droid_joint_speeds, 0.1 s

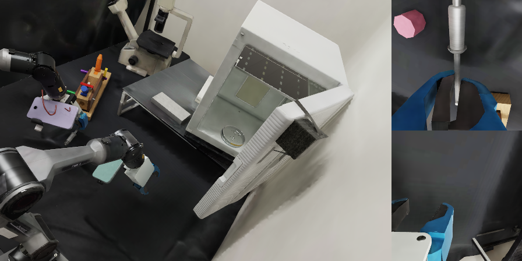R joints -9 76 -52 -1 42 26, 345 -365 93, 50 -13 -86, 86 18 47, 52. L joints -38 106 -90 3 63 -102, 382 -8 52, 33 -14 -94, -29 93 -24, 5. Camera -174 -509 867, 74 13 -66, 47 -80 37

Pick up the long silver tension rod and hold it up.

[0.00, 0.00, 0.00, 0.00, 0.00, 0.00, 0.65, 0.00, -0.02, 0.02, 0.00, -0.01, 0.00, 1.00]
